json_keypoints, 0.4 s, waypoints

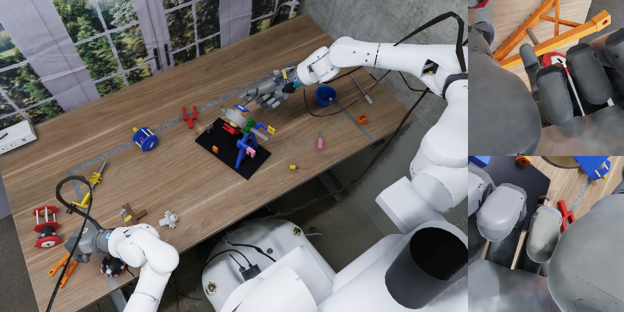R 560 -125 200, -2 95 -30, -25 29 92, 86, tips -72 -105 237, -71 -209 236, -24 -130 145, -1 -129 144, 15 -131 138. L 415 490 91, -13 27 -95, 61 78 14, 31, tips -56 148 222, -56 188 221, -26 152 124, -7 162 127, 13 158 114. Camera -15 290 1093, 42 -27 -87, -54 -84 0
{"right": {"points": [561.7, -239.0, 236.4, 573.4, -140.1, 151.0, 546.3, -109.3, 249.0], "thumb": [-72.0, -105.2, 236.8], "index": [-71.5, -209.1, 236.2], "middle": [-24.3, -130.2, 144.8], "ring": [-1.3, -129.1, 144.3], "little": [15.1, -131.5, 138.4]}, "left": {"points": [430.9, 456.9, 205.7, 430.5, 509.6, 94.8, 398.9, 469.5, 87.8], "thumb": [-56.3, 148.0, 221.7], "index": [-56.3, 188.3, 221.3], "middle": [-25.7, 152.1, 124.4], "ring": [-7.4, 162.0, 127.1], "little": [13.5, 157.7, 113.7]}}

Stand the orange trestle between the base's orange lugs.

{"right": {"points": [561.9, -239.1, 236.4, 573.7, -140.4, 150.0, 546.1, -109.1, 250.1], "thumb": [-71.9, -105.4, 236.9], "index": [-71.4, -209.0, 236.2], "ring": [-1.3, -129.1, 144.4]}, "left": {"points": [508.1, 479.8, 186.5, 499.9, 540.9, 80.1, 456.3, 509.3, 78.9], "index": [-56.2, 188.1, 221.3]}}
